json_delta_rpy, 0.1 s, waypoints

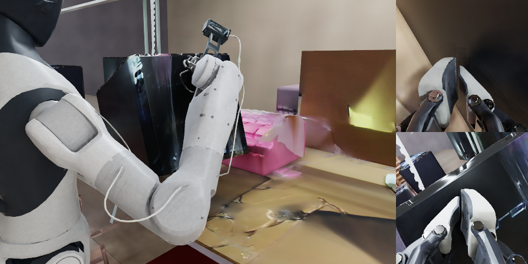R 422 -185 428, 54 83 14, 78 -43 -45, 0. L 450 83 64, 42 -89 -20, -51 -41 76, 0. Camera -253 -881 451, 68 69 -24, 71 -70 -1

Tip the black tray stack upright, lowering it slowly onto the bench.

{"right": {"position": {"x": -4.8, "y": -1.7, "z": -10.0}, "rotation": {"roll": -0.9, "pitch": 0.6, "yaw": 1.0}}, "left": {"position": {"x": -1.6, "y": -4.3, "z": 4.7}, "rotation": {"roll": 0.8, "pitch": -0.4, "yaw": -0.1}}}
